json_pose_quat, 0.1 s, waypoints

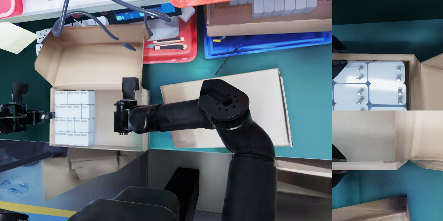R 246 91 70, 0 -1 -100, 1 -100 1, 10. L 231 509 101, -1 -1 -100, -3 -100 1, 10. Camera 300 -197 902, -5 24 -97, 0 -97 -24
{"right": {"position": [0.246, 0.091, 0.070], "rotation": [0.004, 1.000, 0.006, -0.001], "gripper": 0.010}, "left": {"position": [0.231, 0.509, 0.101], "rotation": [0.006, 1.000, -0.016, -0.005], "gripper": 0.010}}

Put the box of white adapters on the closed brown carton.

{"right": {"position": [0.250, 0.094, 0.072], "rotation": [-0.001, 1.000, 0.006, 0.001], "gripper": 0.000}, "left": {"position": [0.236, 0.510, 0.105], "rotation": [-0.001, 1.000, -0.017, 0.001], "gripper": 0.000}}
